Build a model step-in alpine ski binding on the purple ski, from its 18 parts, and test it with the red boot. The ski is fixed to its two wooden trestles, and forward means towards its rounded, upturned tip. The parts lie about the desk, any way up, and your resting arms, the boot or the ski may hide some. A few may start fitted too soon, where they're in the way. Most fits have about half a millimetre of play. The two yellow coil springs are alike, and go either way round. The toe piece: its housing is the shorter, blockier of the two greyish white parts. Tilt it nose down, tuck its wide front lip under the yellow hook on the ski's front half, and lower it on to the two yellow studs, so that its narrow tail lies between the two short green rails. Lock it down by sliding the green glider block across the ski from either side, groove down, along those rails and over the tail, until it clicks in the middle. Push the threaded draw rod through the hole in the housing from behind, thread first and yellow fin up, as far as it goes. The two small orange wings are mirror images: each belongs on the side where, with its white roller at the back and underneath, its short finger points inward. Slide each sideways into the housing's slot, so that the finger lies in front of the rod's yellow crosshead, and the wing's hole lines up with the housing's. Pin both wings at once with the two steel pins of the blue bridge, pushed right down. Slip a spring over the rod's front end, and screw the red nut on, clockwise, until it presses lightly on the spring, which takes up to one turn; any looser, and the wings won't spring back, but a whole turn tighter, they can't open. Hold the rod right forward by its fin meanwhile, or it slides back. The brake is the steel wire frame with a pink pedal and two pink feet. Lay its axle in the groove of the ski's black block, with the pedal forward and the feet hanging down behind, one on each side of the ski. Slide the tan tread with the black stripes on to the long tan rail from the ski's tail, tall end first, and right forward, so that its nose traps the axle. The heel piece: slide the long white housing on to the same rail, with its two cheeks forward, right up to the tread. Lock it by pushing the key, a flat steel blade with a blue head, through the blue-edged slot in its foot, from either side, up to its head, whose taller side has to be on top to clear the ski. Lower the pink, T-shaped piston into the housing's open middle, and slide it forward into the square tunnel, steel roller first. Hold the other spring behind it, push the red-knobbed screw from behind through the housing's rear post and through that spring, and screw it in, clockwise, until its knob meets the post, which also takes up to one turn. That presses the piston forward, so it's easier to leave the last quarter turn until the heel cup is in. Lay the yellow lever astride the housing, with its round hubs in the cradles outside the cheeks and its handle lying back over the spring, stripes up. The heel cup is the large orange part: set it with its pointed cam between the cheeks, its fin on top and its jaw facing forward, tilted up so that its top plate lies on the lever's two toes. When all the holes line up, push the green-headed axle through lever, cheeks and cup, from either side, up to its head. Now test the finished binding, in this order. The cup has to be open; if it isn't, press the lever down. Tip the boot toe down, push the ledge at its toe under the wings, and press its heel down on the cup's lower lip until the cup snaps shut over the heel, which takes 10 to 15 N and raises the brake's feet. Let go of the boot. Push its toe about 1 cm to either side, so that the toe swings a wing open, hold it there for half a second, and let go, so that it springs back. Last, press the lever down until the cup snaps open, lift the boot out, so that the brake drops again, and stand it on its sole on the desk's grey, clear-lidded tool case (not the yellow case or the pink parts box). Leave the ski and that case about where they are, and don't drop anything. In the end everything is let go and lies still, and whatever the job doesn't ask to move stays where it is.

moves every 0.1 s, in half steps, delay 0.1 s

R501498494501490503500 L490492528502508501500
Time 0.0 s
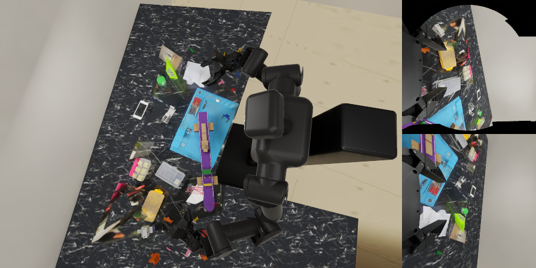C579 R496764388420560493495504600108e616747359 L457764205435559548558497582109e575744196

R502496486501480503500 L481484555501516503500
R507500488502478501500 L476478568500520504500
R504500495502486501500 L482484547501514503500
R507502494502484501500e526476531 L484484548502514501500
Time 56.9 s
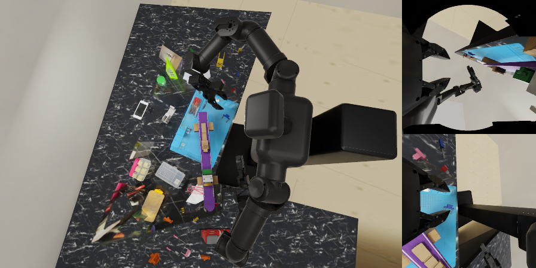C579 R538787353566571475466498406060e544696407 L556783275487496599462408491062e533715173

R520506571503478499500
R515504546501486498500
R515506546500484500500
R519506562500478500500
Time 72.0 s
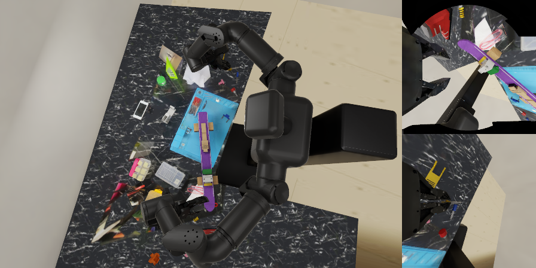C579 R548794415569571512518500402008e527684394 L508762212583555513533435568062e499666193

R488496458500512500500e473494467
R487488449503518499500
R481488438503520499500
R486492461503512499500 Le495492511
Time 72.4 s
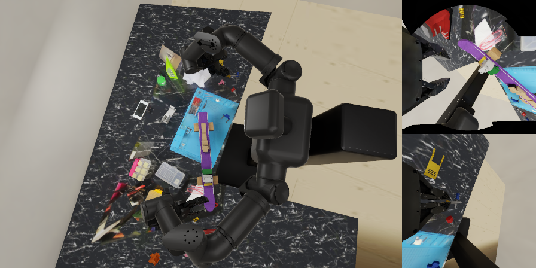C579 R545793403570571503505500400008e523684389 L507762212582555513533435568062e499665193

R488494462501512498500 Le495490513
R489492443501518498500e476492464
R484494435500520500500e474488459
R490492467503512499500
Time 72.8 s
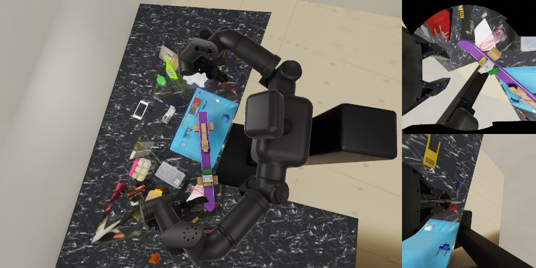C579 R542793390570571493492499400008e519683384 L508762212582555513533435568062e498664194

R488492467503512499500
R485490444502518501500
R482490434502520501500
R489492465503512499500
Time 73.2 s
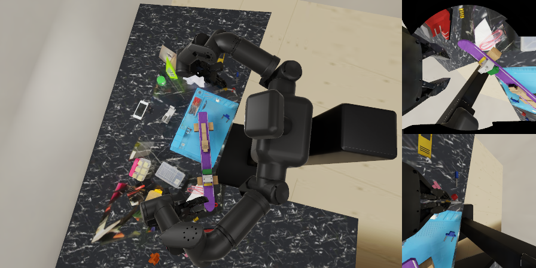C579 R539791379569571485479499402008e517682380 L507762212582555513533435568062e498664195

R490494463501512498500
R487492443500518500500 Le496492509
R486490435503520499500 Le496492509
R491492464503512499500e500488500
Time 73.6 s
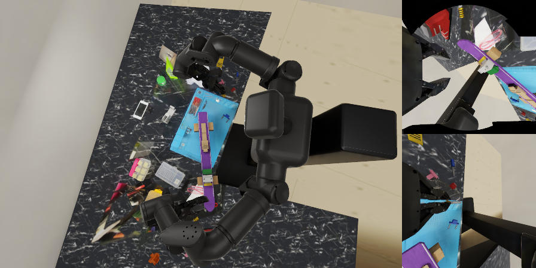C579 R536790367566571476467499406008e515680376 L507762212582555513533435568062e498664195

R491494466503510499500e503490508
R485490437497522501500
R484490430500522500500
R492492462503512499500
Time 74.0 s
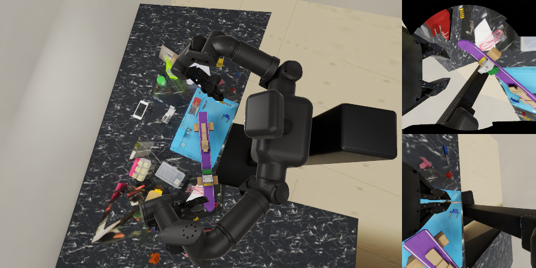C579 R533789356563571468455499411008e514677375 L507762212582555513533435568062e498664196

R492492462503510499500e506484511
R485492444500518500500e511480520
R482488425496524500500
R491492455498514499500
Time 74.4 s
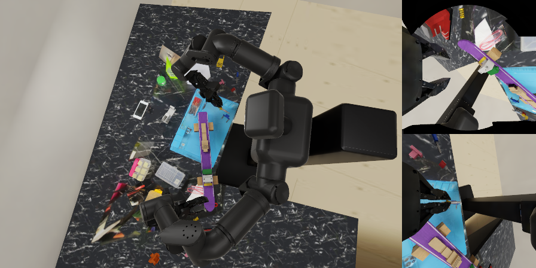C579 R530788345558571460444499417008e515674375 L507762212582555513533435568062e498664196

R493492460502512501500e507482514
R486492442502518501500e513478521
R483484423496522498500
R491490450498514499500
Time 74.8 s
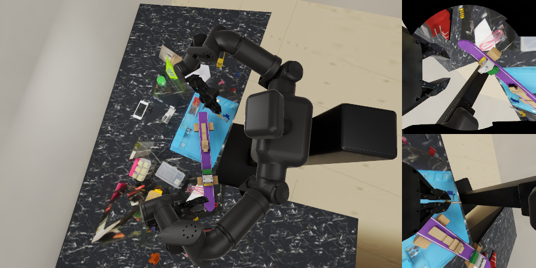C579 R527787334553571453434500425008e516671376 L507762212582555513533435568062e498664196

R493494456500512500500e510486517
R485492439500518500500e514486523
R481484422497522501500
R491488450497514501500
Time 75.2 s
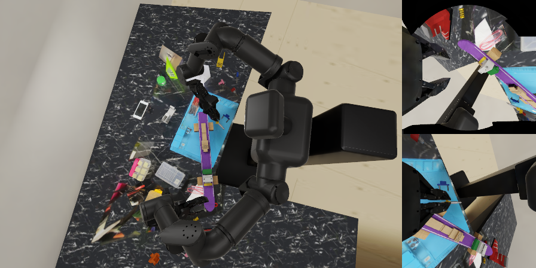C579 R524786323546571448425500434008e517669378 L507762212582555513533435568062e498664196

R492490453498512499500e508492512
R486492440500518500500e510494517
R485486422497522501500
R491488449498514499500
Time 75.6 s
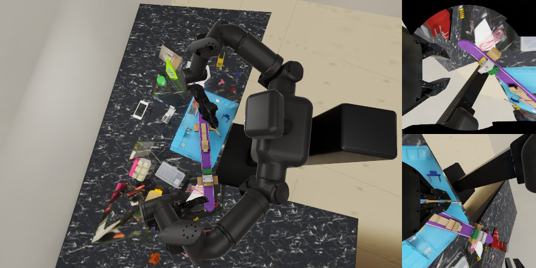C579 R521785311539572442417500444008e518667379 L507762212582555513533435568062e498664196

R492490453498512499500
R486492440500518500500e505500509
R487488427500520500500e504502510
R494488447496514498500
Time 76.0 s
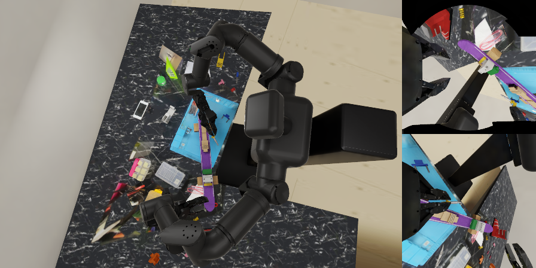C579 R517784300531572438411500455008e517666378 L507762212582555513533435568062e498664196

R496490448498512499500
R487494438500518500500
R491488424498518499500e495512496
R496492453498512499500e502516512
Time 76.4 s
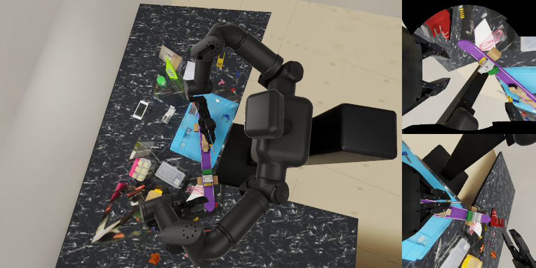C579 R514783289523572435406499466008e516666376 L507762212582555513533435568062e498664196

R498488449496514498500
R487492438501520498500
R491490424498518499500
R500492450498510499500e497524503 Le497494507
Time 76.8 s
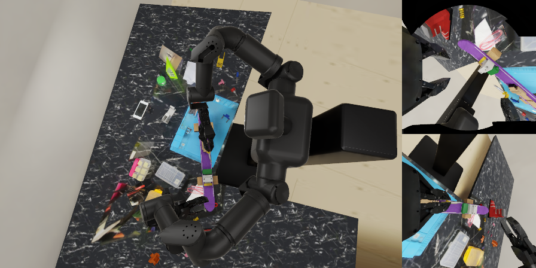C579 R511781277513571431402499479008e515669375 L507762212582555513533435568062e498663196

R502496455499510497500e499532508 Le497494507
R493494445498516499500
R496494442498514499500
R502496455499510497500e493526491
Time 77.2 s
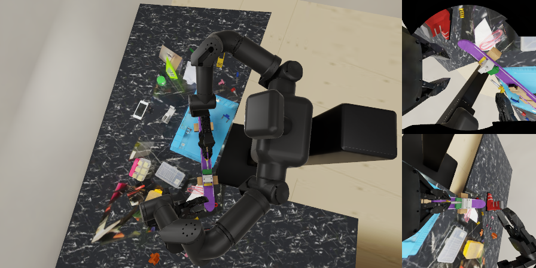C579 R509781268507571430401499489008e514673373 L507762212582555513533435568062e497663197

R500498465498508499500e497530501
R500496478
R505504487
R502512490
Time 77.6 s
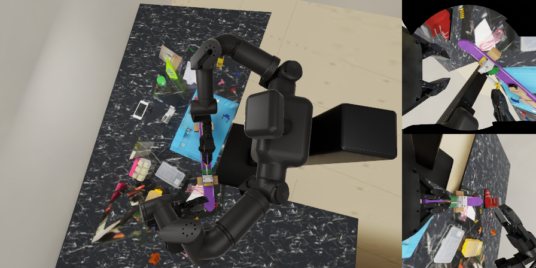C579 R509781263504571430400499493008e513677372 L507762212582555513533435568062e497663197

R502514490e500532504
R501512492e504532510
R502508490
R501508492
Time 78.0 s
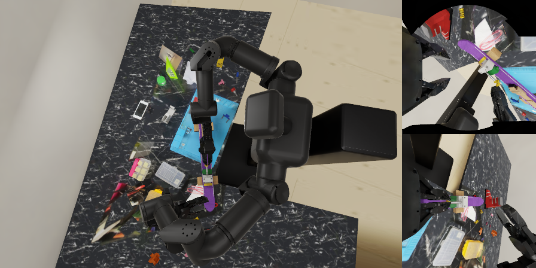C579 R509784262504571430400499493008e513681372 L507762212582555513533435568062e497663197

R501508494500502500500
R501508492e504524506
R502506494e504524510
R502500496
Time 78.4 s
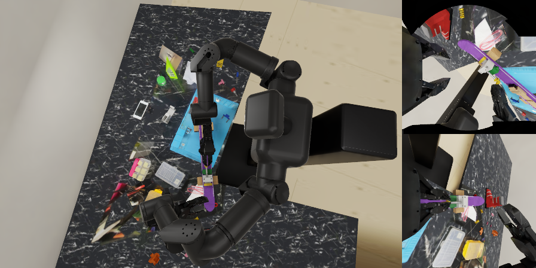C579 R509786261504571430400499494008e513684372 L507762212582555513533435568062e497663197

hold
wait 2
R504502502
R507504503498498499500
R506504501
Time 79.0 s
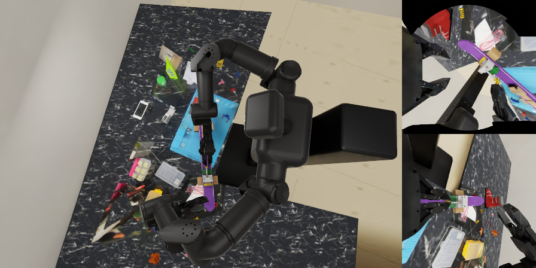C579 R509786261504571429400499493008e514686373 L507762212582555513533435568062e497663197

R503502497
R501500492e503516503
R503500484e502520501
R503498482
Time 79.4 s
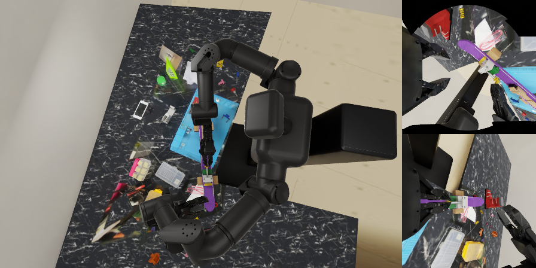C579 R509786260504571429400499493008e514687373 L507762212582555513533435568062e497663197

R503498484
R503500484
R503500484
R501500487e502520501
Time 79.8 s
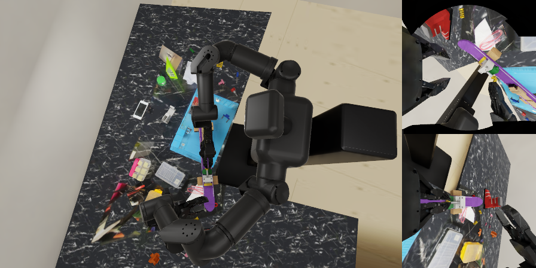C579 R510786257504570429400499493008e514690372 L507762212582555513533435568062e497663197

R501500487e504522502
R502500486
R503500488
R503498493
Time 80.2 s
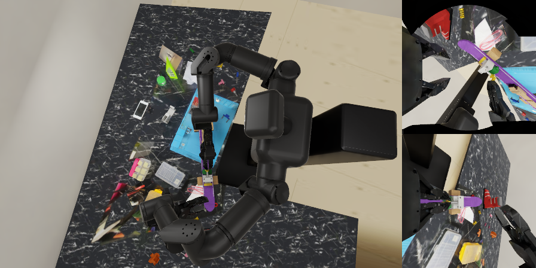C579 R510786255504570429400499493008e514692372 L507762212582555513533435568062e497663197

R501500498
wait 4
R502500490
R502500479
R503498473
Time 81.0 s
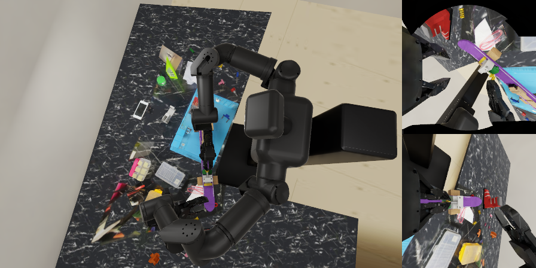C579 R510786253504571429400500493008e513693370 L507762212582555513533435568062e497663197

R505498474
R502498475e501526492
R502498475e503530493
R503498482
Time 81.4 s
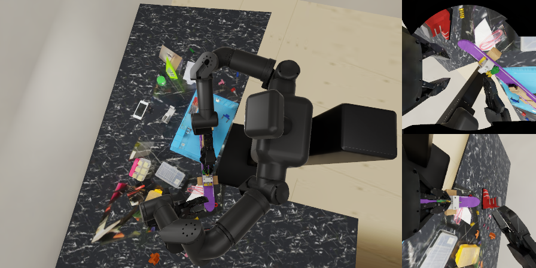C579 R510786248505571429400500493008e513695367 L507762212582555513533435568062e497663197

R502498486
R502498486
R503498484e504520495
R502498486e505524498
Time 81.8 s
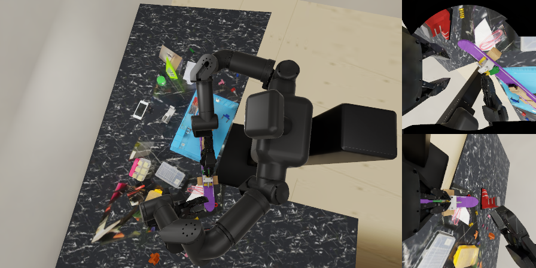C579 R510786246504571429400499493008e513698366 L507762212582555513533435568062e497663197

R502498486
R501498487
R502498490
R501498494
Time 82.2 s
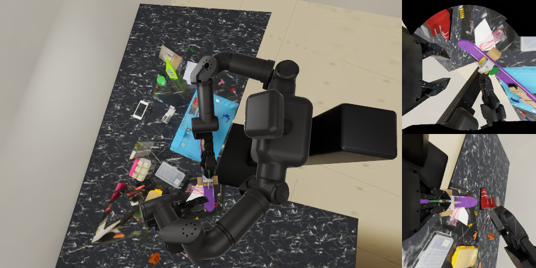C579 R511786243505570429400499493008e513700365 L507762212582555513533435568062e497663197

Re506512502
Re505512504
hold
hold
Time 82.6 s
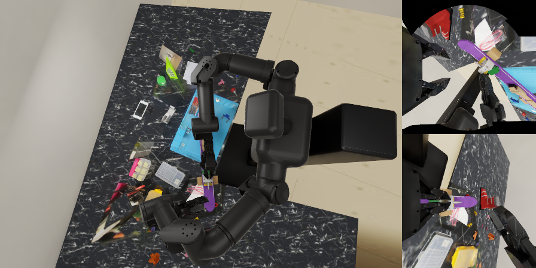C579 R511786243505571429400500493008e514701365 L507762212582555513533435568062e497663197

hold
R501500498500500500514
R502500501500500500510
R502502501500500500507
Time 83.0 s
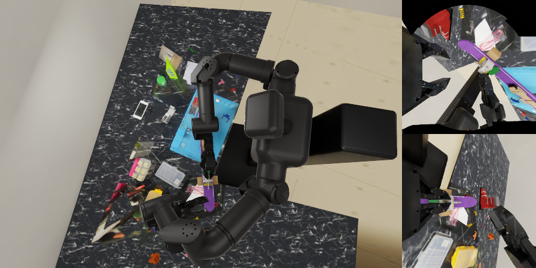C579 R511786243505570429400500493016e514702365 L507762212582555513533435568062e497663197

hold
hold
hold
hold
R498488519501500498500 L475502483499494508469
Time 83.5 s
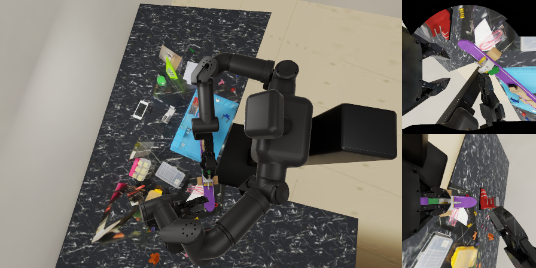C579 R511786243505570429400500493017e514701366 L507762212582555513533435568062e498663196

R499472534502502496500 L449504465496490516469
R495464542 L440502457495488517477
R496476524 L464500476498492510492
R504494517503502488500 L467506471497490512500
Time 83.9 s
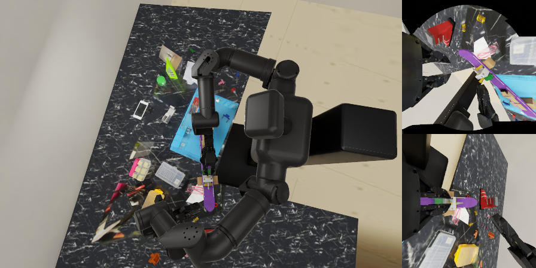C579 R511781249505571429400501494017e515698371 L498763206576563517534440572032e499662194

R514502519506504476500e506510511 L457510458495486517500
R505502519507508479500e508512512 L454510450493486521500
R510504517506508476500 L462514447492486523500
R516508520506508475500 L469518441494482525500
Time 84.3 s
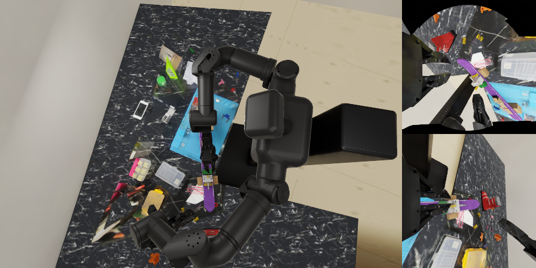C579 R515782252515572432402519498017e516699373 L489766196564574520536448578032e503663189

R507508518506508481500 L481514457497486518500
R511506515505506478500 L483516458497486518500
R514508519507508473500 L480522446494484524500
R506508516506506481500 L488516458495486517500
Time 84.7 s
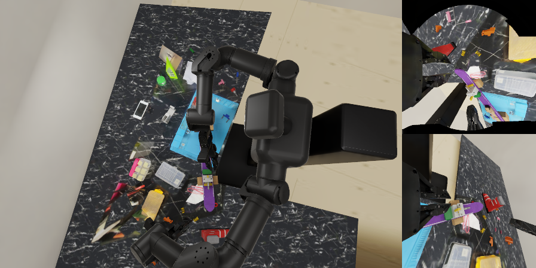C579 R518783256524571434407536504017e516700373 L485770185549584523535458584032e511664180

R509506515506506481500 L491518459497486518500
R516508520507508473500 L488524447494484524500
R511506515504506480500e506514502 L496520459497486516500
R511508515506506481500e506516502 L497520462497486518500
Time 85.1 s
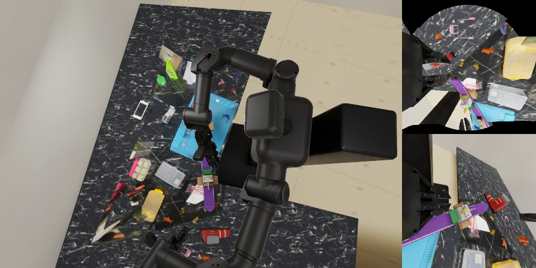C579 R520785259532570436413548510017e517701373 L483774176535591524531465588032e521669172

R516508518506508475500 L496528444494484524500
R509506515504506480500 L501522461497488516500
R511506515504506480500 L499520467497488518500
R516508520507508473500 L500526450494484525500
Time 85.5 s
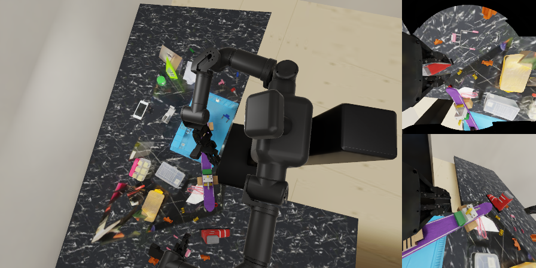C579 R523786262540566437422561515017e517703373 L483778165520596521527474593032e531673165

R513508516507506479500 L502528460498486521500
R512508514506506481500 L508526445494484524500
R519508517506506475500 L517530434492482523500
R514510517507506479500 L525526446494488515500
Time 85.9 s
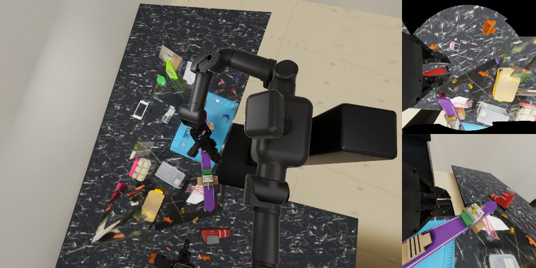C579 R526787266548561437435573522017e517704373 L482785155499598520520481596032e539668164

R513508514506506481500 L529530452494488515500
R517506516506506476500 L526534450494486519500
R514508517506504476500 L534534451494488515500
R513508514505504478500 L540534458496488514500
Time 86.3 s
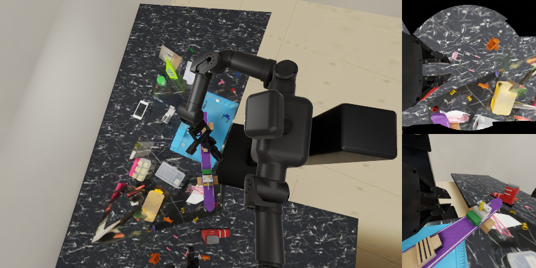C579 R529789269555556438448581527017e518706372 L487791145485598514514488598032e543664163

R513508514507506479500e506520496 L546536459496488516500
R515508515507506479500e508520497 L553536457495488513500
R508502506502506486500 L538524477498492506500
L531520483498496504500
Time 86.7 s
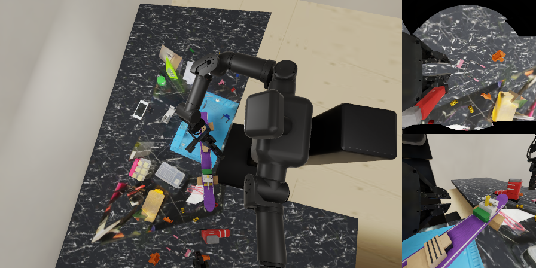C579 R531790272559551437459586532017e518708371 L494797137475596510507492599032e546664163

L521518485499496508500
L530522485499494506500
L525518487
L520514489499498502500
